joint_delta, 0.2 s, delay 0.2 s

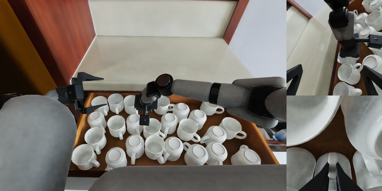R joints -46 17 -68 -83 -64 -21 -68, 509 31 66, 27 -3 -96, 10 100 -1, 9. L joints -11 99 -33 -120 13 -49 -10, 421 194 274, 40 -88 -26, -72 -13 -68, 86. Torso joints 703. Base. Camera 64 57 624, 70 -2 -72, -1 -100 1

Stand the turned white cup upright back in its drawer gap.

R501500502500500497500515 L500500500500500500500502 B500500500
